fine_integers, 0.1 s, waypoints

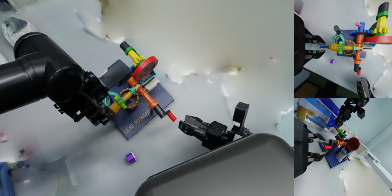R 226 -115 136, 72 61 -34, 25 -68 -69, 36. L 326 121 212, -9 -3 -100, -92 -38 9, 21. Camera 164 42 907, 23 -9 -97, -36 -93 0
22628,-11524,13615,-20658,1228,-10569,3624,32623,12093,21179,25520,-17021,-830,2089

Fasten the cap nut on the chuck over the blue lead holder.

22597,-11512,13660,-20663,1235,-10563,3606,32829,12110,22347,25522,-17018,-738,2316
